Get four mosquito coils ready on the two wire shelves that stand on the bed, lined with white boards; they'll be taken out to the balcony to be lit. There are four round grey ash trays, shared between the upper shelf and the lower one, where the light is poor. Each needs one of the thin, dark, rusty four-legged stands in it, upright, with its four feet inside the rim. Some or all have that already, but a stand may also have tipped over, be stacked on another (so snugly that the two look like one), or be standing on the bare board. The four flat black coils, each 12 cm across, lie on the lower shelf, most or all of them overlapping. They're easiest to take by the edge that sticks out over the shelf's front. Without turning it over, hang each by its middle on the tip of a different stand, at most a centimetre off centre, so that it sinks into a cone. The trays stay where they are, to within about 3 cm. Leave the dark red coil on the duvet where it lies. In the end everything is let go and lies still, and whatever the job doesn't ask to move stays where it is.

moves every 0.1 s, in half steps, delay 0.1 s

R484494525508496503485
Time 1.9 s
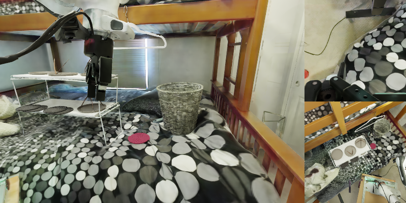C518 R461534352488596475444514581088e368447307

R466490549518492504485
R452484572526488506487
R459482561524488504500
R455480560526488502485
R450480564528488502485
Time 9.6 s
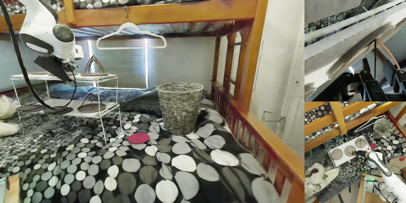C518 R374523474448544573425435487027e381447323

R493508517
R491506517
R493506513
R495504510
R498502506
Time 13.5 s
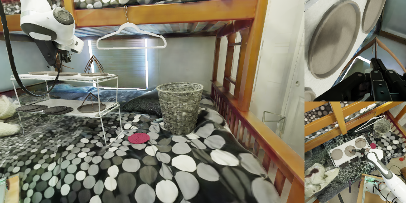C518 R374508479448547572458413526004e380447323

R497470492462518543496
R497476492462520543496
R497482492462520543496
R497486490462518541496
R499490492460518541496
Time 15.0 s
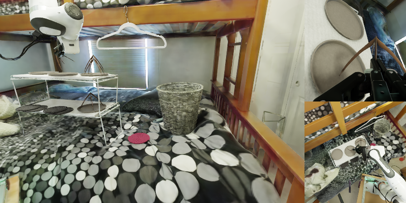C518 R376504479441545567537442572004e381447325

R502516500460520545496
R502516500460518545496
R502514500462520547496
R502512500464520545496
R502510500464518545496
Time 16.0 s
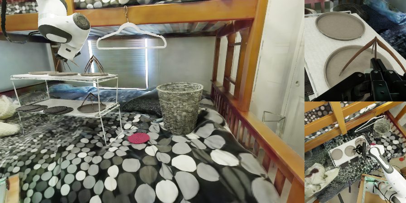C518 R378511480438543565569492572004e383448329

R498500496482506523496
R496496496487504517496
R494492496491500513496
R494492496493500511496
R494492496493500509496
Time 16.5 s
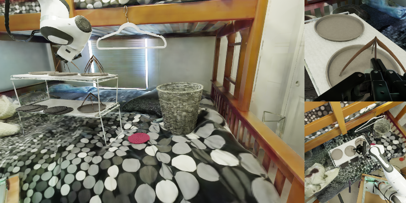C518 R379513480437542565572502569004e384448330

R496492496493500509496
R496492496493500507496
R498494498496498504496
R498496498
hold
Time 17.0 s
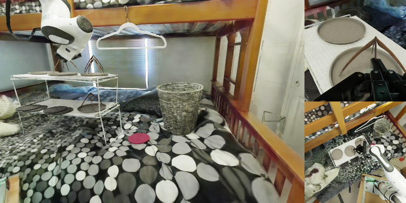C518 R379511479435541564572507569004e384448330

R498504500
R498506500
R498504500
hold
hold
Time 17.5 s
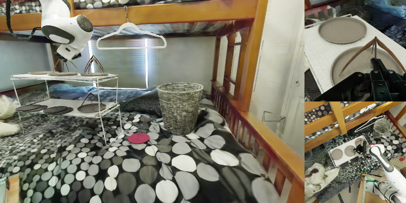C518 R378511479435542563572507569004e384448330

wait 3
R489502509499502506496
R481502514499500512496
R474500518499500514496
R476504518499502514496
R481506516501502512496
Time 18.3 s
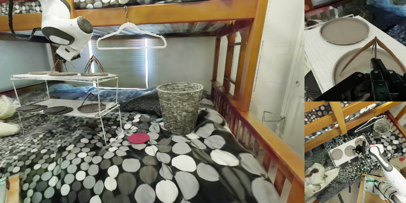C518 R376513480433541562571510570004e384449332

R485506515501502512496
R489506511503502510496
R493508507503502506496
R494508505
R494506503
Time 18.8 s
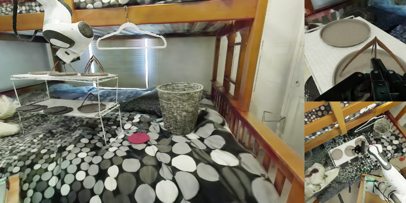C518 R374515482432539562571514569004e385449334

R496504504
R496502504
R496500502506500502496
R496500502506500502496
R496500502506500502496
R496500502506500502496
hold
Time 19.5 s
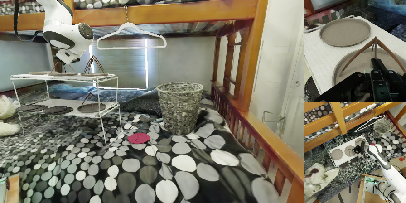C518 R374516482432538562571515569004e385450335

hold
hold
R502498496
R504498494
R502500494
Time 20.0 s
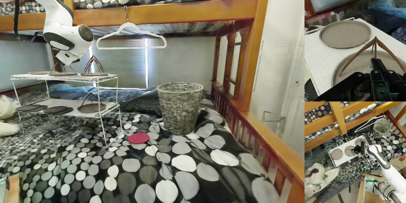C518 R373516483431537563571514569004e385450335

R502500494
R500500496
R498498496
R498498496
R498498496
R500498496
R500498496
R500498498500500500523
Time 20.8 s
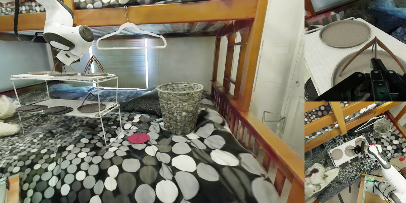C518 R374516482431537563571514569004e385450335

R500498498500500500523
R500498498500500500521
R500500500500500500512
hold
hold
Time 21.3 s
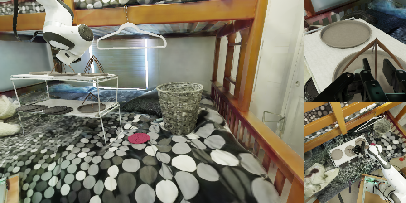C518 R373515482431537563571514569027e385449334

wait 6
R517492485
R533484471
R556476461
R570472452
R582474457500496496500
R587480463500494496500
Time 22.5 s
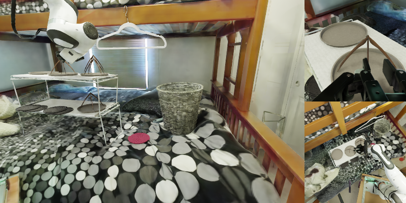C518 R381512478431535563571514569027e386449332

R579488473500494496500
R582490485500492496500
R585490493501492494500
R590492502502490494500
R598494506502490494505
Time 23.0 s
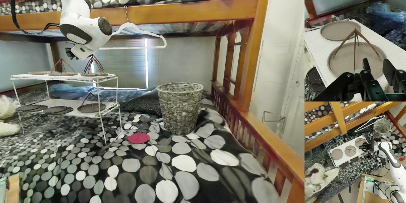C518 R397508472430534563569513571027e388449330

R602498509502490494505
R601502511501490494500
R601502511501488494500
R601502511501488494500
R599502510501488494500
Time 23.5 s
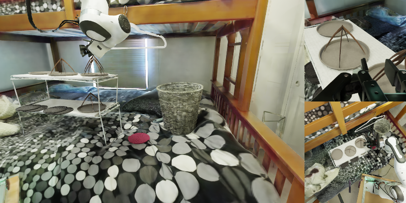C518 R414504470428531561567510574032e394451335

R573506514499490494500
R565508514497492494500
R557510515497492494500
R555510513497492494500
R553510511497492494500
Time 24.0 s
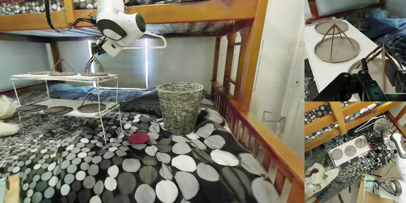C518 R427502469426530560565508576032e401454340

R547512510497492494500
R537514509497492494500
R531516511497494494500
R529516511495494494500
R529516509495494494500
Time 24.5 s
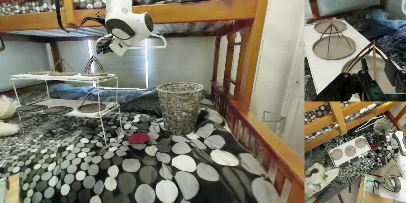C518 R433501469425529559563507577032e404457343

R529514509495494494500
R530514507495494494500
R523516508495496494500
R517518507495496494500
R513520509495496494500
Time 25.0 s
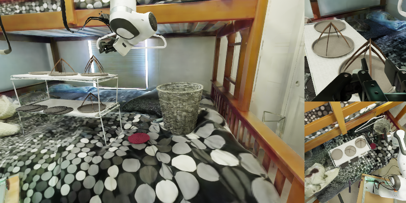C518 R436501469424529559563507578032e406458344

R509518509495496494500
R509518509495496494500
R509518509495496494500
R509516509494496496500
R505512506496498498500
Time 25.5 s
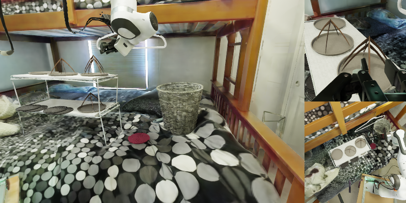C518 R437502470424531557562506578032e407459345

R504506504
hold
hold
R496496500
R496496500
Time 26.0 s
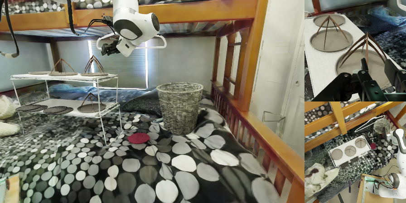C518 R438503470424532556561506579032e408460347

R496498500
R496498498
hold
hold
hold
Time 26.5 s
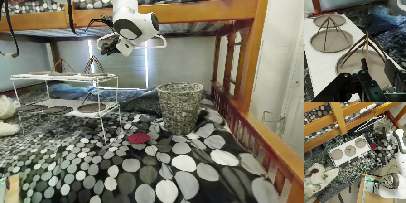C518 R438503471424532556561507579032e408460347

hold
hold
hold
hold
hold
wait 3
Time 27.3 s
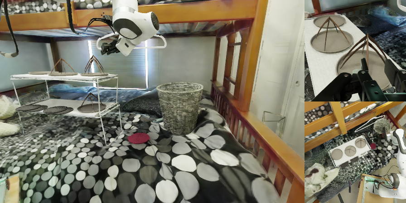C518 R438503470424532556561507579032e408460347

hold
hold
hold
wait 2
R487508515493498487500
R472514526484496477500
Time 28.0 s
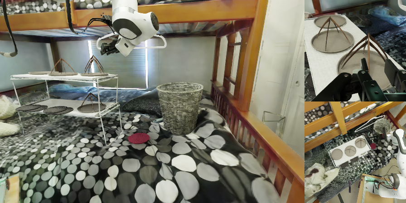C518 R437503470424532556561507579032e407459346

R459518537477496468500
R452514546475494464500
R454512546477496468500
R462514545482496472500
R479514534487498483500
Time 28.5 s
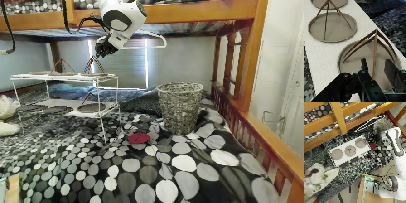C518 R428507475430553548560506580032e403458348

R488518529493500489500
R494518526494500496500
R494520524
R494520524496500498500
R492520523496500498495
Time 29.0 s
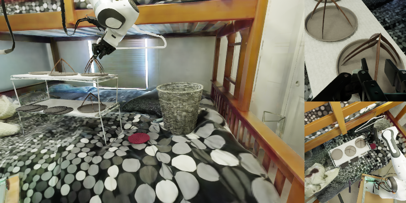C518 R424509478433560545559506580032e401458349

R492522523498500500495
R490522523
R492520521
R494518520
R494516518
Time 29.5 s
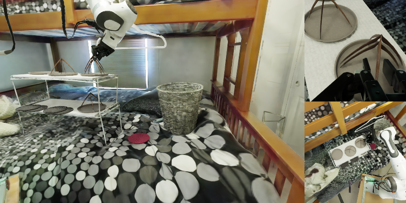C518 R422511479434560545559506580027e401458350

R497512516
R499512514
R501510514
R501510514
R501510514
R501510514
R501508512
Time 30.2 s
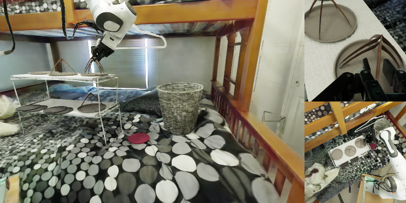C518 R422512480434560545559506580027e401459350

R501504510
R503498508
R503494506
R504492504
R504492502
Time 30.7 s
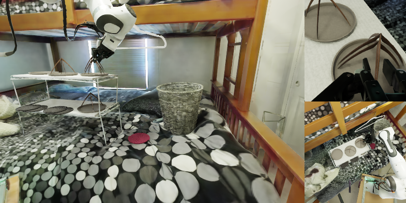C518 R421514481434561544559506580027e401459351

R502496500
hold
hold
hold
hold
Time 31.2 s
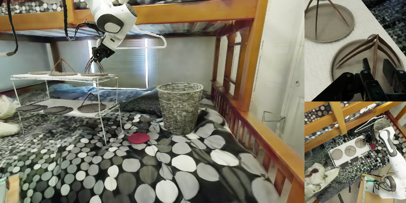C518 R422513482434560545560506580027e401460351

R498498498
R498498498
R498498498
R498498498500500500474
R498498498500500500474
R498498498500500500476
R498498498500500500486
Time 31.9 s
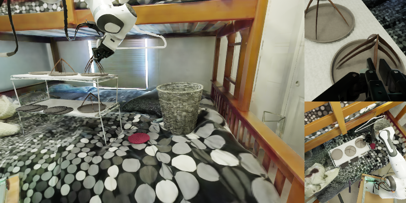C518 R422513482434560545560506580010e401460351

R498498498500500500495
hold
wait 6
R500470500
R500440502
R502416504
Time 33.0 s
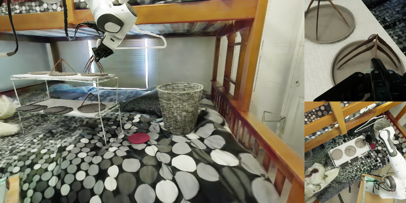C518 R421511482434560545559506580003e401459351

R506404504
R508404503
R512410503
R512424503
R512438503
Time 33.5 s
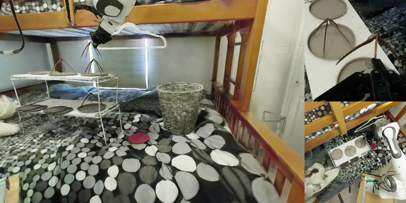C518 R421493482433559546560506580003e401459351

R504462498
R499480494496500496497
R473496484496500496497
R448500472494500496497
R450504470494500496497
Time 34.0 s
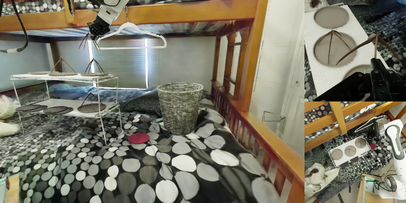C518 R418483481432558545559506581003e400458349

R437506463496502496497
R429510458497504494497
R420512455499506494497
R437516463499506494497
R433518462499506494497
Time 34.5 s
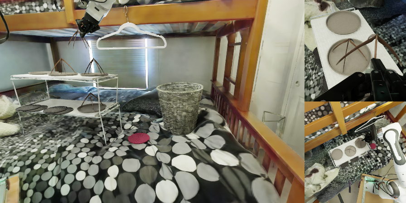C518 R405480475431558543557507582003e395453341

R431520462499508494497
R423522461499508494497
R442522469499508492497
R438526477499506492497
R433530484499508492497
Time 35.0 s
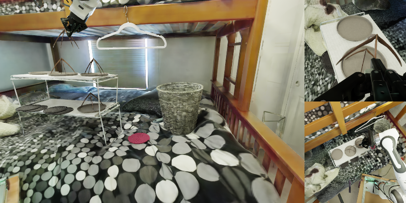C518 R391480471431558543558507581003e388449332

R425536490499508494497
R416542499501506494497
R413544505501506494497
R415546509501506494497
R441536507500508496497
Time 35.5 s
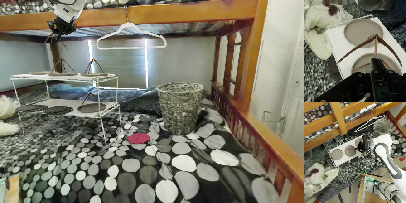C518 R376484471432559543558507581003e384448328

R445538513500508496497
R444538521502508496497
R435542529502506498497
R432548540502506498497
R435554551502506498497
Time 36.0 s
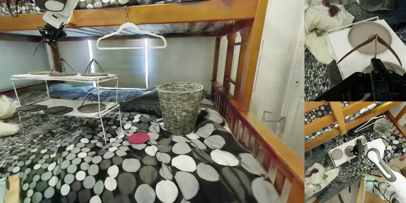C518 R361490474433560544559507581003e382448328

R441560561502506498497
R462548551
R465548557
R463546563
R456546573
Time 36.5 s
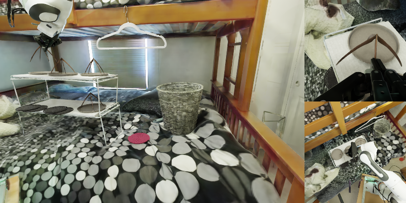C518 R352499482434561544560507580003e381449334

R462536565
R462536565
R469532562
R471530558
R473528554
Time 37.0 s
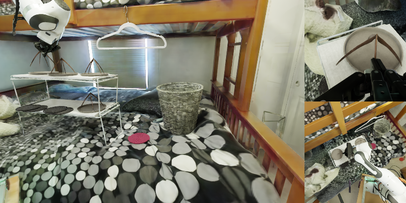C518 R345505489433560544560507580003e381451341

R478524548
R484520543
R489518537
R491516533502504496497
R491516533502504496497
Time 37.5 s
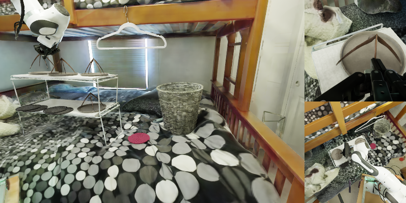C518 R341508494433559544560508580003e382453346

R489516531502504496497
R489518531502504496497
R491518529502504496497
R496516526502502494497
R498512522502502494497
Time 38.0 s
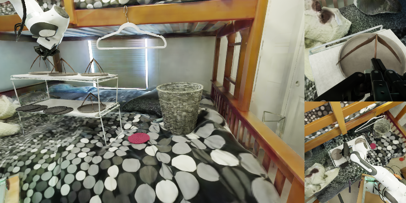C518 R339509496433559545560508579003e382454348

R500510520502502494497
R502508518502502494497
R503510516502502494497
R501510514
R499508510
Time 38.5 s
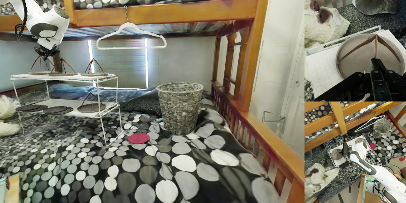C518 R339510497434559546561507579003e382455350

R501504506
hold
hold
hold
hold
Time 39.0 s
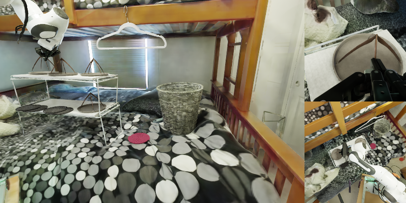C518 R339511499435560546561506579003e381456351

hold
hold
R498500496
R498500496
R498500496
R498500496
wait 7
R487504507
R477508516498498500497
R472510522
R472516528498498500497
